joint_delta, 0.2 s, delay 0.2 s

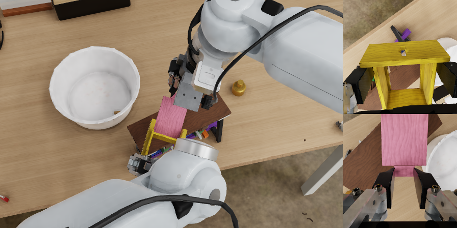R joints 62 70 -91 71 34 24 -68, 596 -39 240, 15 22 -96, 44 86 26, 25. L joints -82 -73 99 -113 9 -31 50, 460 40 212, 43 5 -90, 44 86 26, 75. Camera 181 80 1010, 44 -11 -89, -24 -97 0

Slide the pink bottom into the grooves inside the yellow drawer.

R494509500465511529486475 L499501499502504506500459
